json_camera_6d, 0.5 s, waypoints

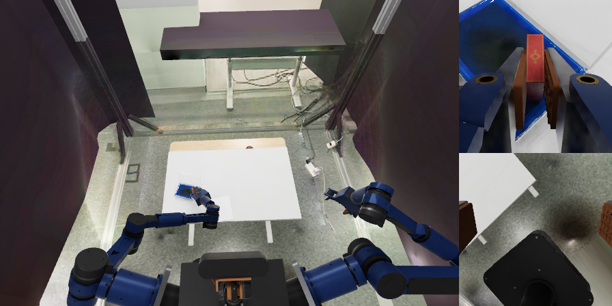R 427 209 1051, -1 32 95, 76 62 -20, 75. L -208 223 1531, -40 -11 91, 83 -46 31, 10. Camera 1434, 0 -57 -82
{"right": {"position": [0.427, 0.209, 1.051], "rotation": [0.647, -0.722, 0.246, 0.763, 0.615, -0.199], "gripper": 0.075}, "left": {"position": [-0.208, 0.223, 1.531], "rotation": [-0.380, -0.883, -0.274, 0.833, -0.456, 0.312], "gripper": 0.010}}

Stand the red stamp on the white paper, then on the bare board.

{"right": {"position": [0.425, 0.210, 1.051], "rotation": [0.647, -0.722, 0.247, 0.763, 0.616, -0.198], "gripper": 0.075}, "left": {"position": [-0.207, 0.220, 1.525], "rotation": [-0.380, -0.884, -0.273, 0.834, -0.455, 0.311], "gripper": 0.003}}
